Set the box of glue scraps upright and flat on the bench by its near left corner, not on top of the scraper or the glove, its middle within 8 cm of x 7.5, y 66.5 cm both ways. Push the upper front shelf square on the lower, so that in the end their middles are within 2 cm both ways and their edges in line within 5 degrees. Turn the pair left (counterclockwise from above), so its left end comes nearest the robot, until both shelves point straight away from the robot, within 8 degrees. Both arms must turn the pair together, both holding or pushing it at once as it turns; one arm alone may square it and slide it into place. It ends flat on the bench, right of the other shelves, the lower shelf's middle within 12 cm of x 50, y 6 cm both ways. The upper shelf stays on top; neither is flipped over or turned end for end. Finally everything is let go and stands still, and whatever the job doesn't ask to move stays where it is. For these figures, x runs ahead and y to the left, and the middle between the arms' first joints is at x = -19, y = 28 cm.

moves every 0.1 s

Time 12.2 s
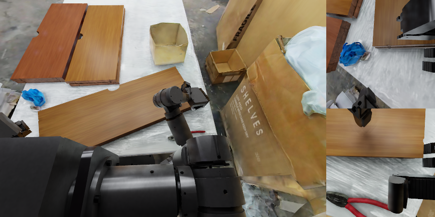C564 R539673345468594507407467514124e527646267 L323664302450566556566571475123e272602277

R507502488499502501500 L503503492
R507503488498502501500 L503503491
R507502488498503501500 L503504491
R506502488499503501500 L503504492
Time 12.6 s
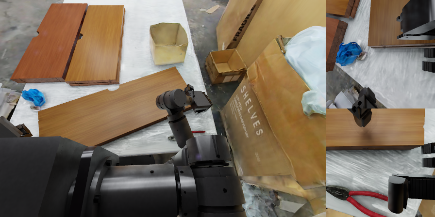C564 R543674340467594506408466518124e528647265 L325665299451566556566570475123e271603275

R507502488499502501500 L503503492
R505501492 L502502495
R497501494 L503503494
R490502493 L504504491
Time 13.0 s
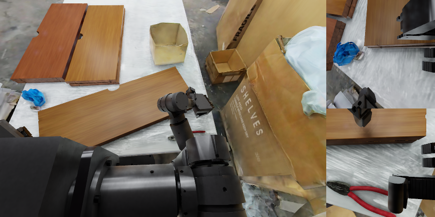C564 R543675336466594506408466520124e528647262 L326666296450566556566571475123e271603275

R488502493 L505505490
R491501495e487501496 L503504493
R490500498e485501498 L503502494
R488500499 L505501494
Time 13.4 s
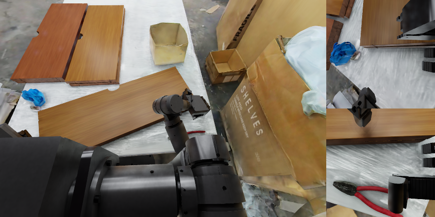C564 R538675335466594506408465520124e524648260 L328668292450566556566571475123e271604274

R487500499 L506502494
R489500499 L505502495
R492500502 L505500497
R493500504e486498503 L506500499
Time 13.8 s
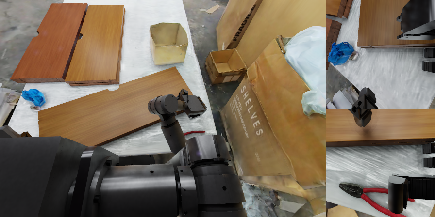C564 R534675335466594506408465520124e521648261 L330668290449566555566571475123e272605274

R497499505e488498502 L506500499
R501499505 L506499498
R503499505 L507499498
R503499506 L508499498
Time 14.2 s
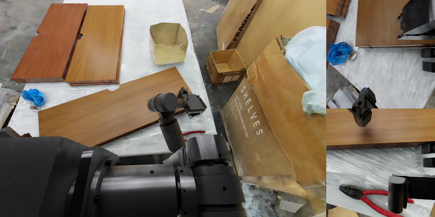C564 R535675336466594506408466520123e518647262 L331668289448566555565572475121e273607275

R506499508 L511499499501500499500
R509499509 L514499500
R510499509500499500500 L516499500500499499500
R510499509 L515499500
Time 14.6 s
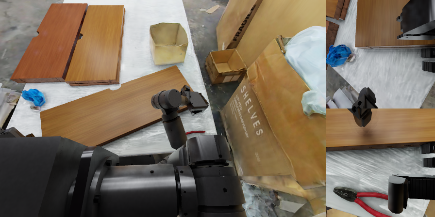C564 R538675340466594505408466520123e520647265 L336668288447566554565572476121e277609278

R510499509500499500500 L515499501
R511499509 L515499502501499499500
R511499509500499500500 L515499502
R511499508 L516499502
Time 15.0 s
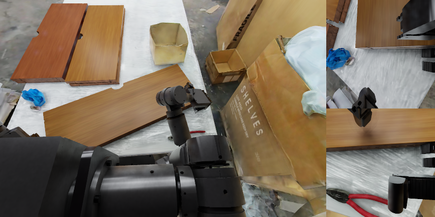C564 R543674344466594505408466518123e523646267 L342668288446565553565573477121e281611280

R507500505500499500500 L512499502
R506500506 L511500502501499498500
R509499508500499500500 L514500502
R510499509 L515499502
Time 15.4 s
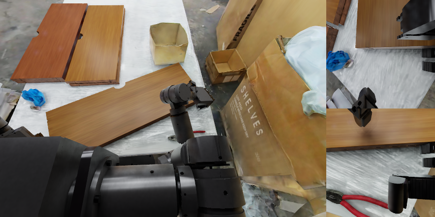C564 R546674347466594504408466517123e525645269 L346668289446565553566572478121e284613282

R510499509500499500500 L514499502500499499500
R507499506 L511499502
R506500505500499500500 L511499502
R507500506 L511500502
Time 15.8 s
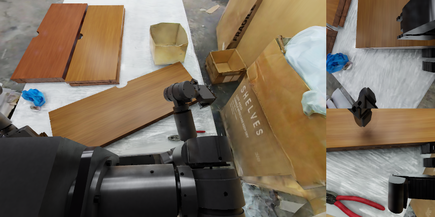C564 R549674350466594503407466516123e527644271 L350668289445566551566572478122e288614285

R507499506500499500500 L511500502
R506499505 L510499502501500499500
R505500505 L509499502
R504500505 L508500502
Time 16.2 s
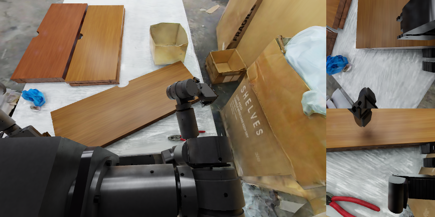C564 R552674352466594503407466515123e529644272 L353667289444565551566572479122e291615286

R504500504501499500500 L508500502501499499500
R504499503 L508499502
R503499503 L506499502
R503495495 L497494502
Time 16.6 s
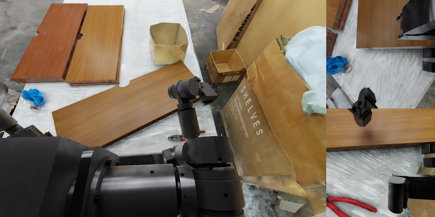C564 R553673353466594504407466514123e530644272 L354667290444565551566572480122e292615287

R504489489 L490489501
R502493493 L494493500
R500498499 L498499500
hold
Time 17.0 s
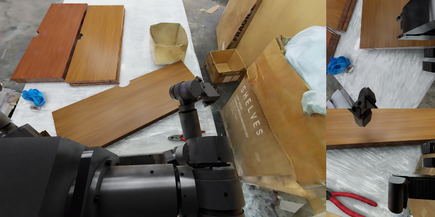C564 R554671351466594504407465514123e531644272 L353664290446566552567571480123e290613287

hold
R502483500 L496483499
R503466501 L493466497
R501467512500493497500 L503462508501498495500
R498474521500487493500 L513462519502496490500
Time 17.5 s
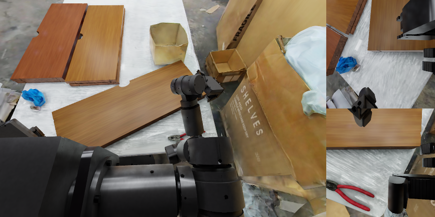C564 R554659354469595501405469508123e533641277 L354651292449568552571568482123e289608290

R496475527501485491500 L518466526502495489500
R496475531500485491500 L520471529502494489500
R496475533500485492500 L521473531502494489460
R496475534500485492500 L523474532502495489460
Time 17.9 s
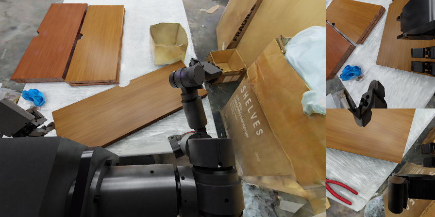C564 R552649367482598495403482485123e537637284 L362638305456574551583556491078e290604294

R495475534500485491500 L523475532502495489475
R494474534501484491500 L523475532502494489470
R493474534501484492500 L523475533502494489511
R493475533500485491500 L524475533503495489500
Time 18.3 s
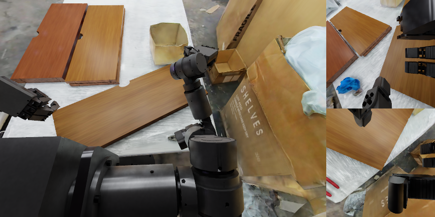C564 R549638382497600493408495462123e542630292 L372628320464579550591541501048e295602298

R492474533500485491500 L524475533502494489500
R492474533500485492500 L524475533502494489500e522501509
R491473533500485492476 L524474533502495489500e524502509
R490473532501485491476 L525474533502495489500
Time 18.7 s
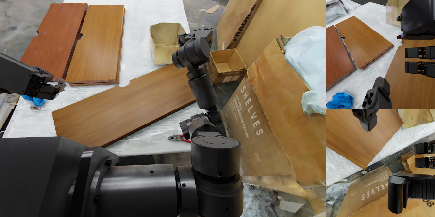C564 R545627396512599495419507442096e546622299 L382616335474582551596525510049e303601302

R489474531501484491505 L524475533502494489500
R488474531500484492500 L524474533502494489500
R486473529500485492500 L524474534502495490500
R484473527500485492500 L525474534502495490500
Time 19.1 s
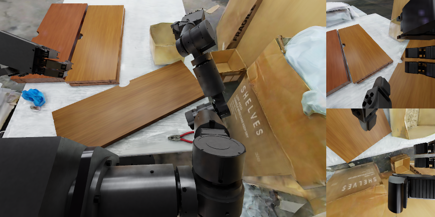C564 R538616409526597500437517424097e550612305 L392606351483583552598509519049e311598305

R491485515500492496500 L515485518501497494500e518499504
R498496504e496500501 L504497503e509504500
R500500500e496504499
hold
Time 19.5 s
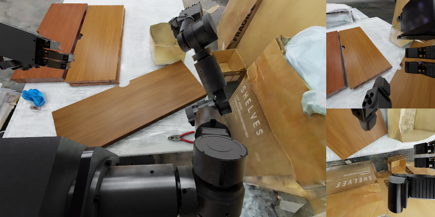C564 R537613411528596501441518422097e550610306 L394603354484584553598505521049e315598306

hold
hold
R499500503501499499500e501500500
R496500510502498499500e502497501
R492499518504496499500e502494503
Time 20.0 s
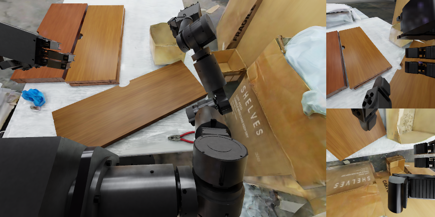C564 R535614414528596504443520421097e550608307 L394603354484584553598505521049e315598306

R489500525506494499500e503492504
R487501530507492499500e504489505
R485505532506490498500e504486506
R483510530505488498500e504485506
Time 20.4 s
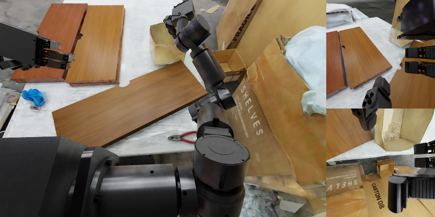C564 R528616427527595517454528416098e552603309 L394603354484584553598505521049e315598306

R483514526504486498500e505485505
R485521521501485497500e505484505
R489525515498485497500e504483505
R493528508496486498500e504484504
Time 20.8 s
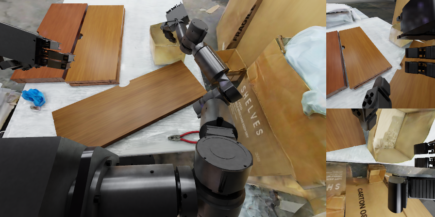C564 R522626434524594522474529408098e554597311 L394603354484584553598505521049e315598306

R497530502495487499500e504486503
R500528497494488499500e503488503
R504525494493491498500e502489502
R505519494494494499500e501492502
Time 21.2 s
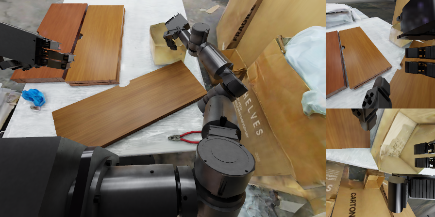C564 R522637433522596517489520403098e555592313 L394603354484584553598505521049e315598306

R504511496496497499500e500496501
R501504499e500499500
hold
hold
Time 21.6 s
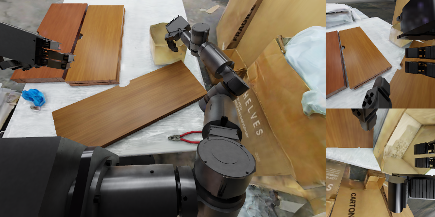C564 R524639432523596515491518402098e555590313 L394603354484584553598505521049e315598306

hold
hold
hold
hold
R500506500
